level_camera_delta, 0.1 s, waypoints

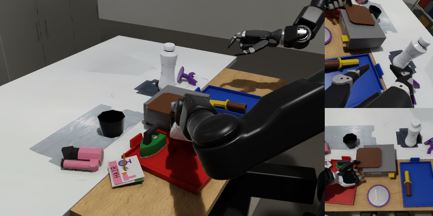R 243 397 1151, -82 48 -32, -53 -41 74, 35, tips 21 67 204, 17 122 203, 3 68 134, -20 76 137, -43 84 138. L 33 496 890, -26 0 96, 0 100 0, 7, tips 7 96 182, 9 127 178, 20 97 133, 42 104 129, 65 111 125. Camera 578, 0 48 88, 100 -1 0

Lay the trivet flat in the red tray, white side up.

R500499500500500500505t500502500i500499500 L500494500500501500494t500500500i500500500
